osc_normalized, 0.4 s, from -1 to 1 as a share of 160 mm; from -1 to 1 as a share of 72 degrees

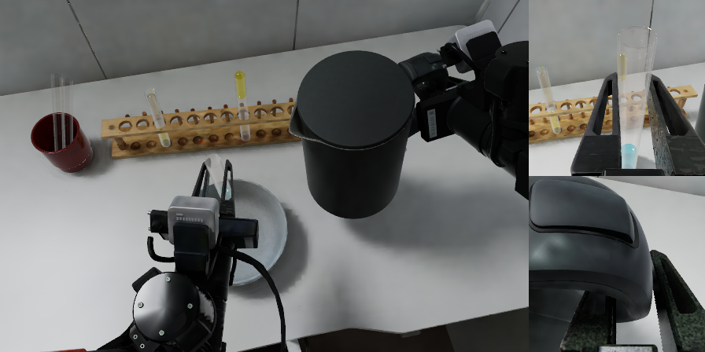R 420 -233 275, 85 11 -51, 20 -97 12, 20. L 333 51 284, 97 -23 3, -23 -97 1, 17. Camera 88 33 756, 43 -7 -90, -15 -99 0

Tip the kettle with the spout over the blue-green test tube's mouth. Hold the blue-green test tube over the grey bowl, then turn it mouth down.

[0.082, -0.220, -0.259, 0.045, 0.015, -0.001, 1.00, -0.004, -0.001, -0.001, -0.378, 0.088, -0.013, 0.95]
